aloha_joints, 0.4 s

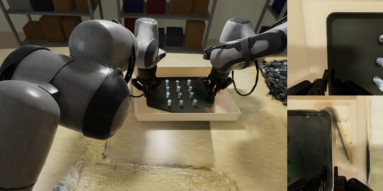R joints -28 48 29 -95 -29 136 16, 679 -320 24, 1 2 -100, -4 -100 -2, 17. L joints -32 59 11 -68 -12 125 -17, 689 -18 25, -1 -2 -100, -4 -100 2, 9. Camera 14 34 706, 70 -4 -72, -6 -100 0
[-0.553, 1.025, 0.188, -1.178, -0.218, 2.183, -0.299, 0.10, -0.488, 0.841, 0.515, -1.658, -0.506, 2.368, 0.276, 0.19]

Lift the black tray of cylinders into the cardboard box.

[-0.555, 1.012, 0.190, -1.180, -0.216, 2.171, -0.301, 0.27, -0.494, 0.827, 0.522, -1.660, -0.495, 2.346, 0.268, 0.28]
